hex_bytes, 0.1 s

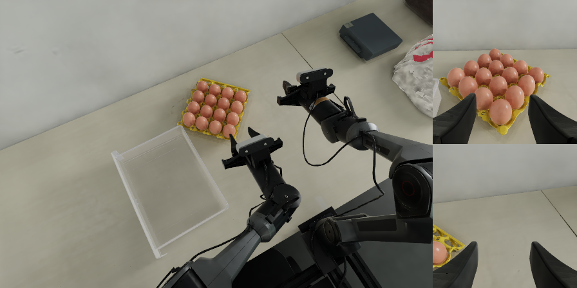R 227 582 441, -23 42 88, 97 1 25, 48. L 62 590 271, -35 33 88, 93 -1 37, 49. Camera 755, -1 92 39, 100 1 0

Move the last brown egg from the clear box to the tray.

800800800800800800852800800800800800800844
